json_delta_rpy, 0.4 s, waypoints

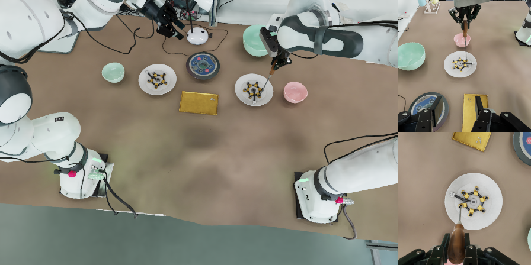R 453 -286 278, 1 -1 -100, 92 38 0, 24. L 447 113 421, 2 -71 -71, -100 -2 0, 49. Camera -230 -12 1044, 40 3 -92, 9 -100 1

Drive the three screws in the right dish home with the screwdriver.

{"right": {"position": {"x": -2.5, "y": 4.7, "z": -4.4}, "rotation": {"roll": -0.1, "pitch": 0.5, "yaw": -55.5}, "grip": 0.00}, "left": {"position": {"x": -0.9, "y": 0.4, "z": 0.4}, "rotation": {"roll": 0.0, "pitch": -0.3, "yaw": -0.2}, "grip": 0.55}}
